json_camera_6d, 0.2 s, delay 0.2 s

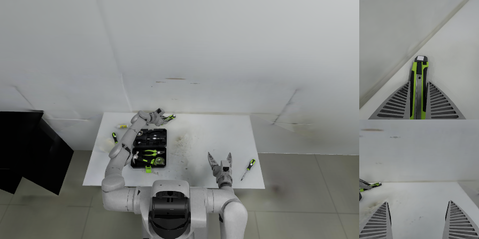R 242 212 1227, 4 -53 84, 100 2 -3, 119. L -106 3 1619, 46 5 89, 60 72 -35, 32. Camera 1353, 1 -57 -82
{"right": {"position": [0.242, 0.212, 1.227], "rotation": [0.003, -0.845, -0.534, 0.999, 0.023, -0.032], "gripper": 0.119}, "left": {"position": [-0.106, 0.003, 1.619], "rotation": [0.655, -0.694, -0.298, 0.603, 0.718, -0.347], "gripper": 0.032}}

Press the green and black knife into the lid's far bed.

{"right": {"position": [0.242, 0.212, 1.227], "rotation": [0.003, -0.845, -0.534, 0.999, 0.023, -0.032], "gripper": 0.119}, "left": {"position": [-0.120, -0.021, 1.549], "rotation": [0.693, -0.638, -0.336, 0.514, 0.764, -0.390], "gripper": 0.000}}
